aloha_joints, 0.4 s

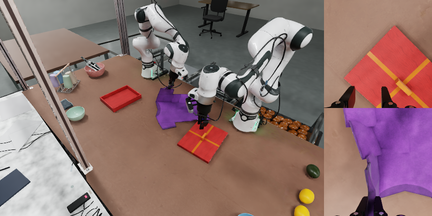R joints 49 15 23 -111 -13 110 -58, 206 -32 195, 3 -28 -96, 69 70 -18, 11. L joints -29 -17 12 -143 5 127 20, 423 409 245, 1 0 -100, -64 -76 0, 37. Camera 1082 759 972, -54 -54 -64, -71 71 0
[-0.499, -0.290, 0.209, -2.488, 0.091, 2.212, 0.343, 0.41, 0.857, 0.266, 0.396, -1.933, -0.230, 1.914, -1.007, 0.12]

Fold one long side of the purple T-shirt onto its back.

[-0.499, -0.290, 0.209, -2.488, 0.091, 2.212, 0.343, 0.41, 0.878, 0.560, 0.379, -1.600, -0.289, 1.762, -1.062, 0.00]
